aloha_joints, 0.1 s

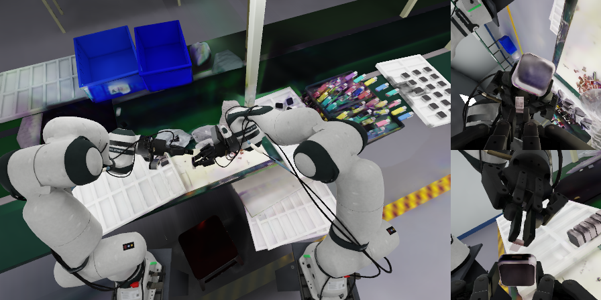R joints 20 33 14 -113 86 121 -116, 429 141 169, -26 90 -34, 90 10 -42, 47. L joints 15 17 -12 -134 -75 101 -80, 455 157 213, -7 -97 -24, 66 13 -74, 13. Camera -104 3 1147, 52 0 -86, -4 -100 -2
[0.260, 0.304, -0.209, -2.336, -1.303, 1.769, -1.399, 0.14, 0.354, 0.572, 0.242, -1.966, 1.502, 2.120, -2.018, 0.53]

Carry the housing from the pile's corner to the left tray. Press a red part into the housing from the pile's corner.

[0.260, 0.303, -0.211, -2.362, -1.334, 1.788, -1.366, 0.00, 0.354, 0.572, 0.242, -1.966, 1.502, 2.120, -2.018, 0.08]
